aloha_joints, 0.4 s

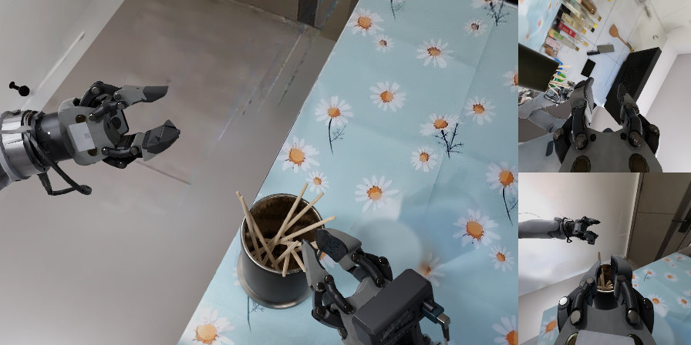R joints -71 -62 69 -124 -42 -22 27, 403 10 245, 46 88 12, 89 -46 -2, 15. L joints 79 -23 -80 -106 -103 15 -33, 468 227 254, 59 -80 10, 47 43 77, 40. Camera 229 -10 757, 39 19 -90, 43 -90 0
[1.377, -0.401, -1.389, -1.854, -1.793, 0.269, -0.572, 0.33, -1.245, -1.083, 1.206, -2.167, -0.727, -0.386, 0.474, 0.13]

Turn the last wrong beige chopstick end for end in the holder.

[1.377, -0.401, -1.389, -1.854, -1.793, 0.269, -0.572, 0.33, -1.283, -1.120, 1.326, -2.164, -0.555, -0.294, 0.449, 0.15]
